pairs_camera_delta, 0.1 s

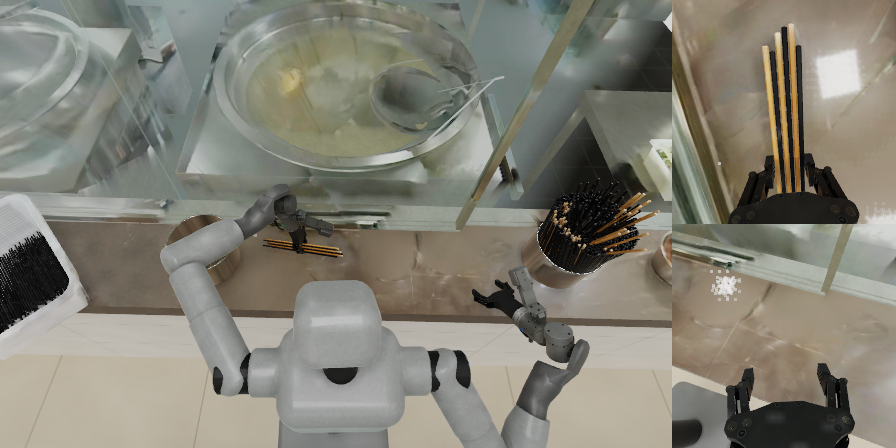R 442 188 1091, -29 -35 89, 93 -32 18, 72. L -115 79 1304, 19 55 82, -15 84 -53, 34. Camera 1202, 2 -53 -85

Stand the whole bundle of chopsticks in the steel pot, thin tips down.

L: position x=-24 y=-22 z=-18 rotation rx=+4.3 ry=+1.3 rz=+3.4 grip=-34
